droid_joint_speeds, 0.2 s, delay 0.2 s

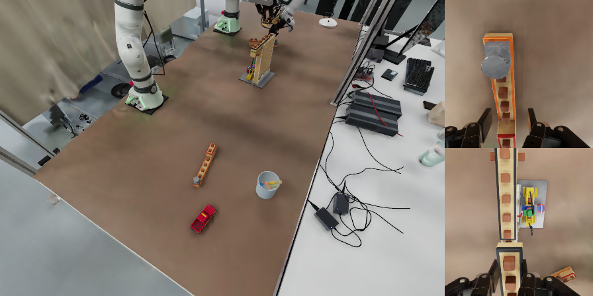R joints 52 20 -8 -84 13 115 135, 478 11 362, 3 25 -97, -100 7 -2, 31. L joints 10 16 -17 -136 -15 125 -23, 373 416 59, -44 -26 -86, 48 -87 2, 49. Camera 850 -1135 850, -29 50 -82, 87 49 -1

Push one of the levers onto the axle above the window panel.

[0.01, 0.09, 0.02, 0.02, -0.01, 0.07, 0.02, 1.00, 0.00, 0.00, 0.00, 0.00, 0.01, 0.00, 0.00, 0.45]
